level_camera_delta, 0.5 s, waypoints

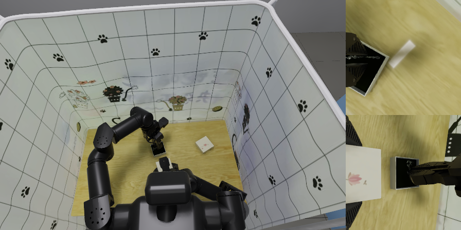R -48 1224 427, -20 77 61, 95 0 31, 89. L -98 1247 577, 2 100 0, 74 -1 -68, 15. Camera 1285, 0 84 55, 100 0 0

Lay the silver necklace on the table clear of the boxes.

R500500500500500500492 L497508500500501502485
